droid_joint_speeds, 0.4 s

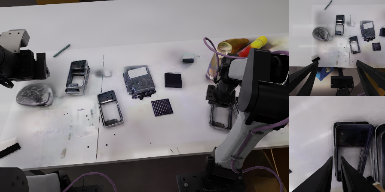R joints -20 99 53 -34 0 4, 294 -339 37, 15 -6 -99, -40 -92 0, 18. L joints 13 74 91 -80 6 11, 270 273 320, 47 0 -88, 1 -100 0, 90. Camera -120 1 702, 59 -7 -80, -12 -99 0

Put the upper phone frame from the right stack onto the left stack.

[0.00, 0.05, -0.05, 0.09, 0.00, 0.00, 0.80, 0.00, 0.00, 0.00, 0.00, 0.00, 0.00, 0.00]
